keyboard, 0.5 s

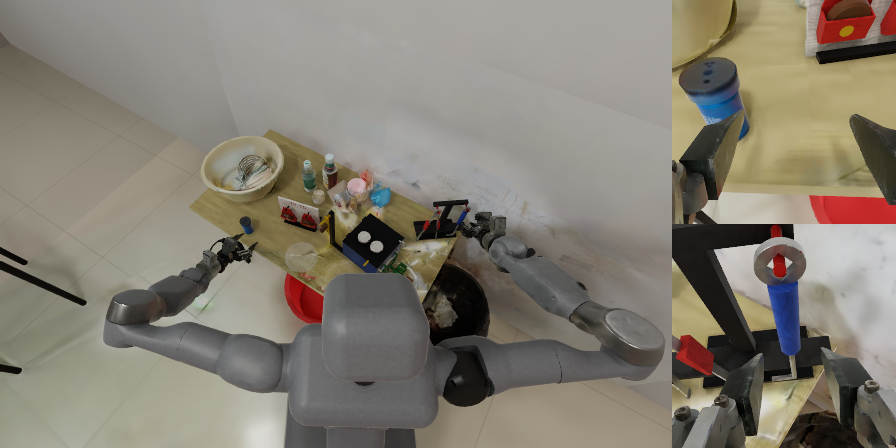R 485 1107 648, -6 69 72, 100 1 8, 41. L -364 1211 645, 45 41 79, 85 7 -52, 70. Camera 1292, -1 86 51, 100 1 0

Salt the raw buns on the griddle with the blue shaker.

L> a37 f12 w20 q3 l3
